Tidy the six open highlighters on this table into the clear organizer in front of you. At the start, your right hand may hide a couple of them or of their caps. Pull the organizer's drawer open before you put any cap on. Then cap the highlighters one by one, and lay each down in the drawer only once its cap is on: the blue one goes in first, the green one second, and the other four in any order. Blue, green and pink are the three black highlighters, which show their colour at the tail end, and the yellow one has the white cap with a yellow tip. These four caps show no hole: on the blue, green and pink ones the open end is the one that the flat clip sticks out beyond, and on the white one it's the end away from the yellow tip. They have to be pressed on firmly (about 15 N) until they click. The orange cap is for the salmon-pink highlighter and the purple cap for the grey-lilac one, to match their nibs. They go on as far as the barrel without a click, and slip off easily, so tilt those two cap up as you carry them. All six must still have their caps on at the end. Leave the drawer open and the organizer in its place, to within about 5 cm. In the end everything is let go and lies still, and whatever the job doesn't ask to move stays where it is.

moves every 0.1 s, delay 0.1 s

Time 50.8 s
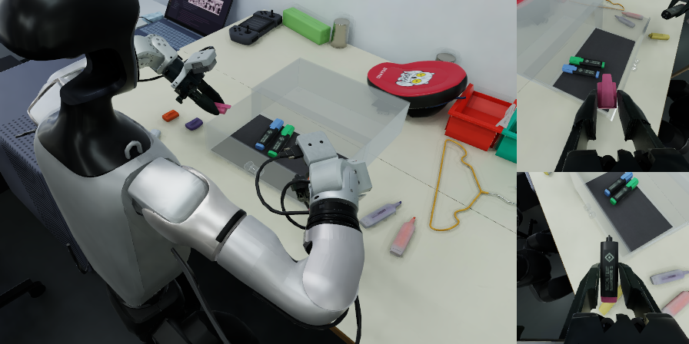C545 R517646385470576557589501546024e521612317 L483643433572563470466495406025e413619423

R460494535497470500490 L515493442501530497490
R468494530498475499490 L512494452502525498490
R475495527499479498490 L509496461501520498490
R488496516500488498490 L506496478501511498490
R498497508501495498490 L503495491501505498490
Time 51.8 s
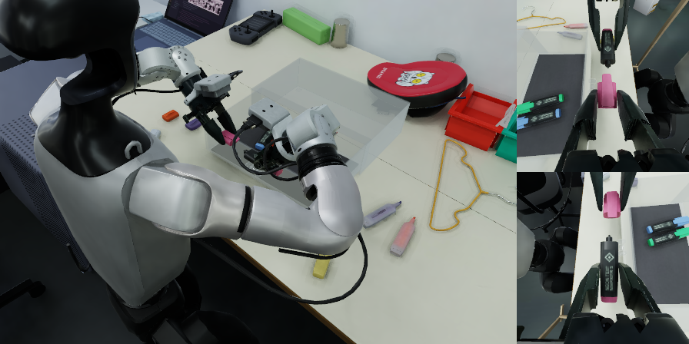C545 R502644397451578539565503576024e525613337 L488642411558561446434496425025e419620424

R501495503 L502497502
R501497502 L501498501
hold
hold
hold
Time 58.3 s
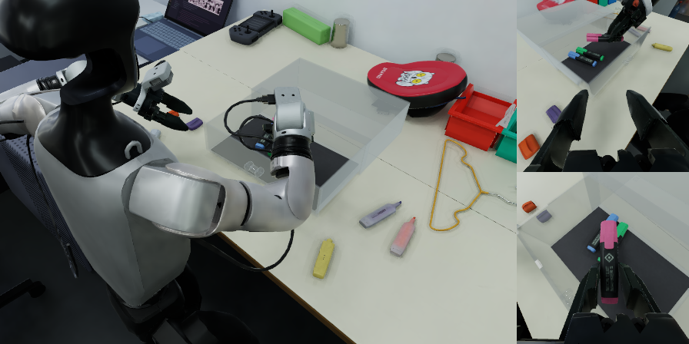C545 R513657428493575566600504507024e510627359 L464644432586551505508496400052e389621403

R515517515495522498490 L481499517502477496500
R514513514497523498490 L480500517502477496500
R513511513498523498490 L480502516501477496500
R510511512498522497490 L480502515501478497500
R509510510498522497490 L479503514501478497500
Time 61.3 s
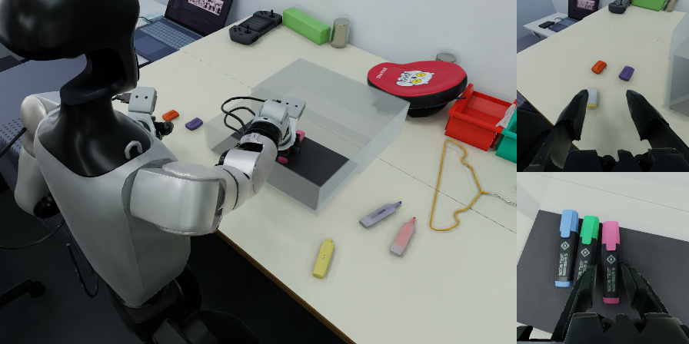C545 R519670437524580555591501459033e496625372 L445659446516548586599498483052e405645379

hold
hold
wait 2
R498487495
R497474491
R497463482510494497500
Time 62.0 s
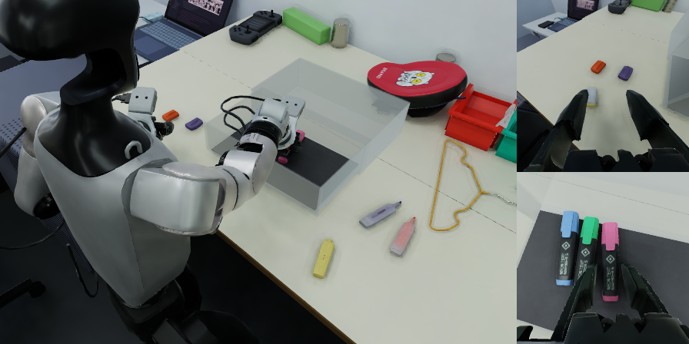C545 R518666436525579555591499459033e497628368 L445658446516548586599498483052e405645379

R499461475518489495500
R499459471526484491500
R494457475530481491500
R495465462526485494500
R498470450521489496500
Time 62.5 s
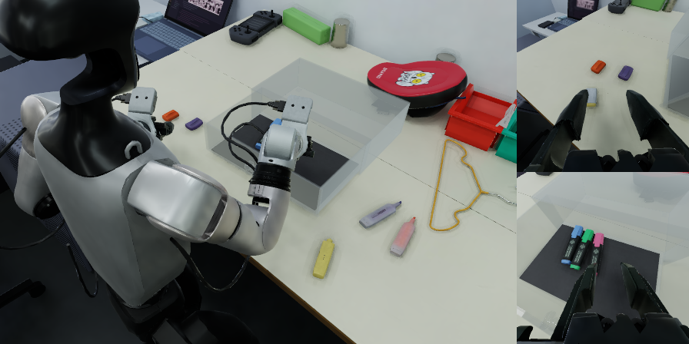C545 R523653421522555580597499474033e501639348 L445659446516548586599498483052e405645379

R503479439513497499509
R508485433507502500509
R510489430503505501510
R514493427501507500505
R514499427498507501507
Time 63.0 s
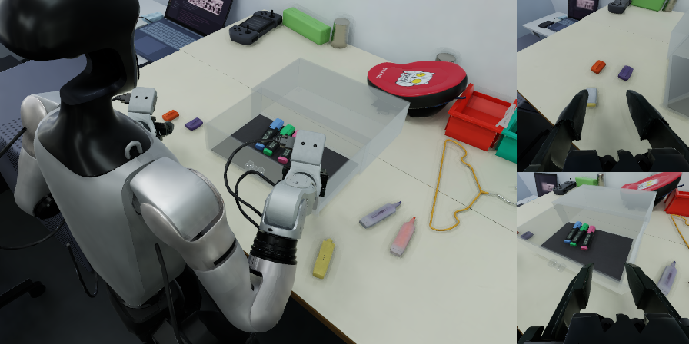C545 R526649391524549584596501472045e499641320 L445659446516548586599498483052e405645379

R516502428495507501505
R514514438487506504500
R513525446481505506500e500472468
R509529460480503508500e507477480
R506528468483503508500
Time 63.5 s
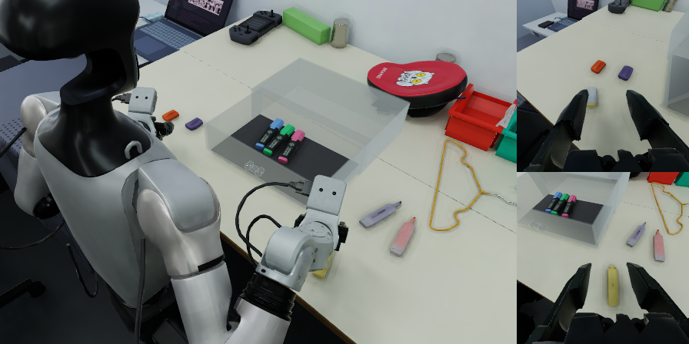C545 R531656366525566571594499467050e495633302 L445659446516548586599498483052e405645379

R503517481490503506500
R501510487494503503500
R501505491497502502500
R501503493
R502502493
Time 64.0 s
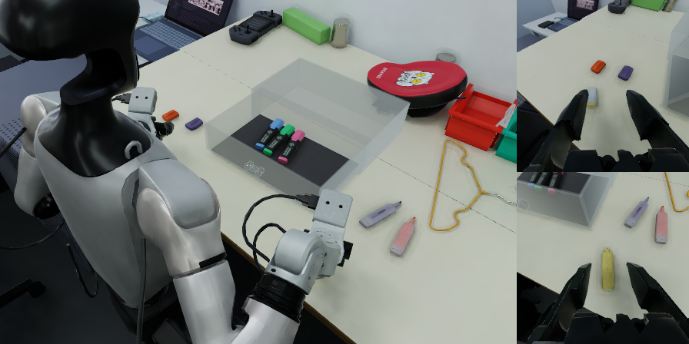C545 R531660363523572566594501466050e496630300 L445659446516548586599498483052e405645379

R502502493
R502501494
R501501496
R501500498
hold
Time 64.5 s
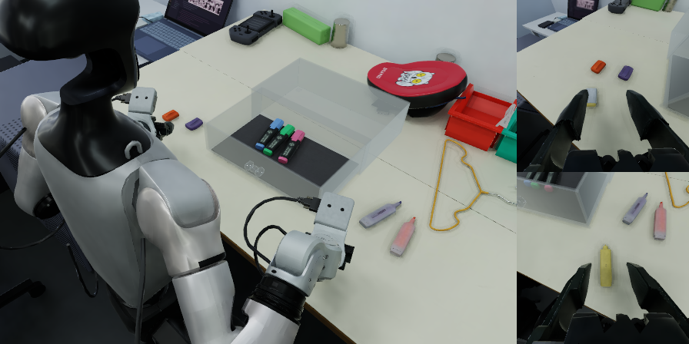C545 R532660361523573565594501465050e496630300 L445659446516548586599498483052e405645379

hold
hold
R500510503497501501500 L490505503493501501500
R500519506495501502500 L480510506486501503500
R499518504496501501500 L483509505488501502500
R500518501495501501500 L489513506492501501500
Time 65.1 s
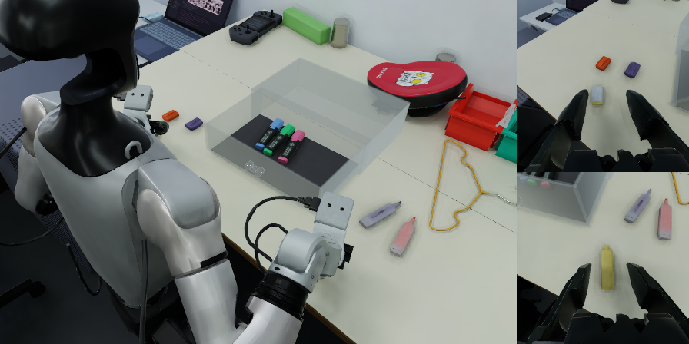C545 R531664363522575562593502464050e498631302 L440660447515557581598499482052e404645381

R500515503496500500500 L493516508495500500500
R501515504497500501500 L494518509496500501500
R500513503497500501500 L495515509497499501500
R501510503 L496511509498500501500
R500506502 L498506506
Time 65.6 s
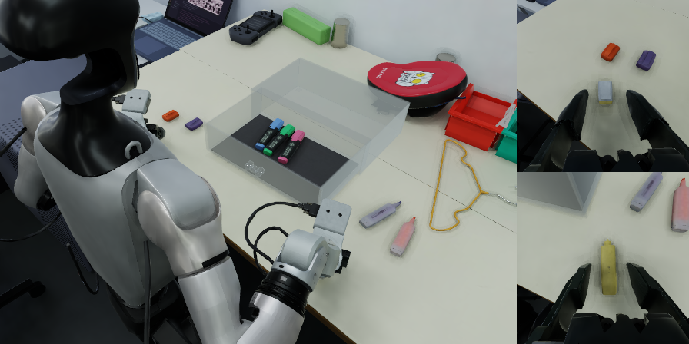C545 R531669364521578559593502464050e498632303 L438668450515563576598498482052e403644383

R500506501 L498505504
R501505502 L499505503
R501506501 L499507503
R500507500 L499508503
R500506501 L499508503
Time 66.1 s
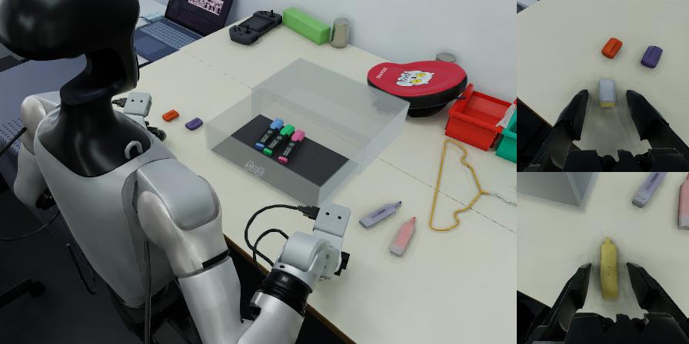C545 R532672364521578559593502464050e498633304 L438670450515563576598498481052e403644383

R500504501499500499460 L499505502500499500460
R500502501499500499460 L499502501500499500460
R500501501500500499473 L499501501500499500472
R500501501500500499486 L499500501500500500487
R500501501500500499486 L499500502500500500488
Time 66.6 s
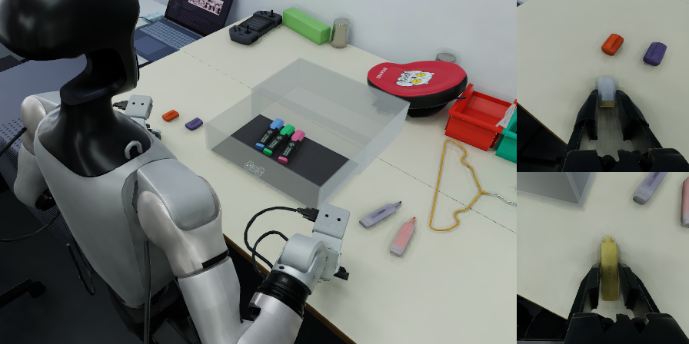C545 R532673364521578559593502464023e498633304 L438672450515563576598498482022e403644383

R499501500499500500486 L499500502501500500488
L499500502
hold
hold
hold
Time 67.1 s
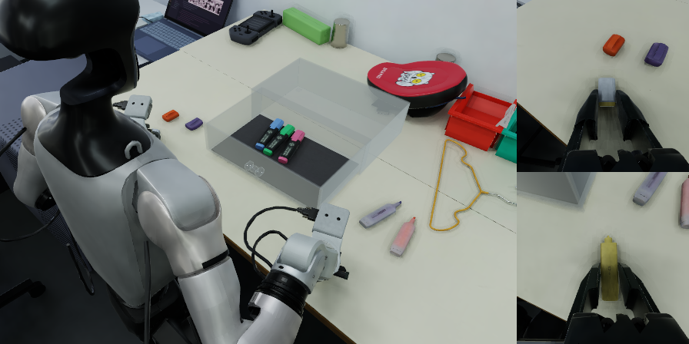C545 R532673364522578558593501464023e499632304 L438672451515563576598498482022e401643384

R499492500 L500486500500504500490
R499484500500499500490 L501473500500508500490
R500472501501492500490 L505464497499519499490
R501463503502484499490 L507465494499527499490
R496464508502479500490 L515471488499532499490
R490468515503478501490 L522477484499533498490
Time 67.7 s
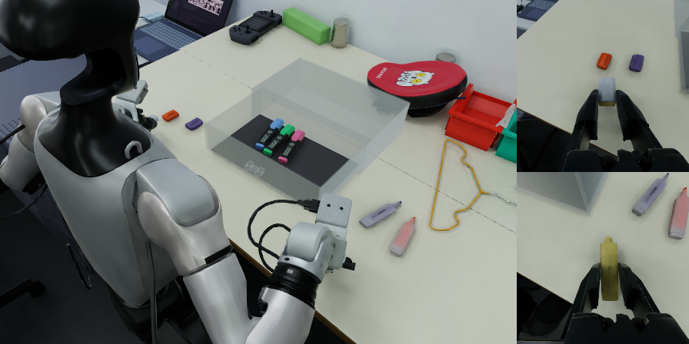C545 R531663363513580558598500478023e504627303 L439659450535563569589501454022e395636389

R485473522504477501490 L528482480499533498490
R481478524503476500490 L530484478499533498490
R478482527502476501490 L532485477500533498490
R477484528501476501490 L532488476500533499490
R475486528501477501490 L533489475500533499490
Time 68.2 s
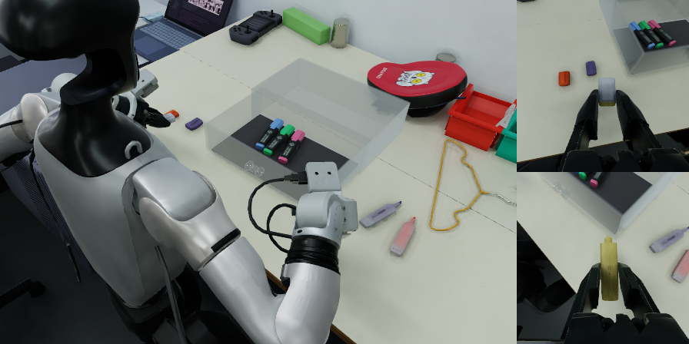C545 R524653374491578562599500515023e513620308 L453652440567563540553497415022e389626397

R476488525500478501490 L533489476500532499490
R476488525499478501490 L531490476500532499490
R478489525499477501490 L531491476500532499490
R479490526499478501490 L531491476499532500490
R479490526499478501490 L530492476499532500490
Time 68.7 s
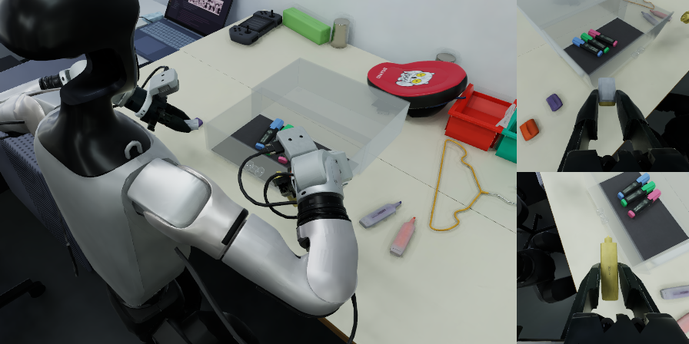C545 R512647387468578554587502549023e521616321 L469647428579561501503498400022e394620409

R481489524500479500490 L528494476499532501490
R483490522500481499490 L528495476499532502490
R487491519500485499490 L528495476499532502490
R491491517501488499490 L527496476498531502490
R497493511501493500490 L524498480499528502490
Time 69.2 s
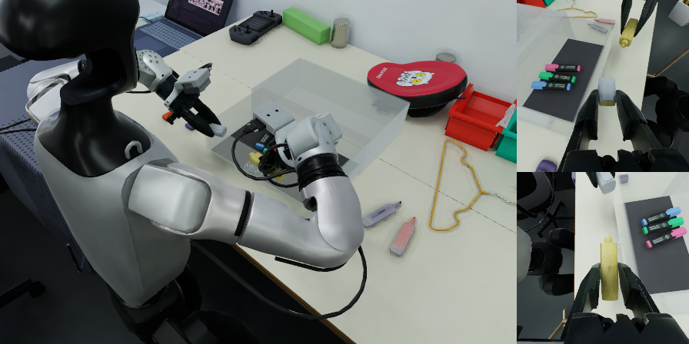C545 R503644395454578542569503572023e525614333 L483642416569560460452498412022e408618421

R501495507502497500490 L521497484500524502490
R503495504 L512498493500514501490
R503493504 L505498500500505501490
R503493504 L502497503
R503494504 L504494503
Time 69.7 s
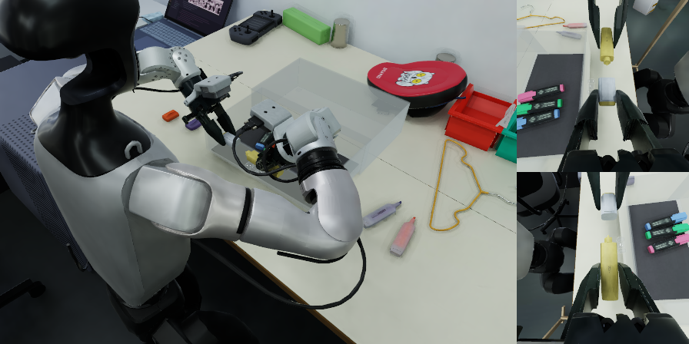C545 R503644396452578540567504574023e525613336 L488642411557562445434495425022e418618425

R503494504 L505494503
R502495503 L505493503
R502497502 L503495503
R501498501 L502496502
L501497501
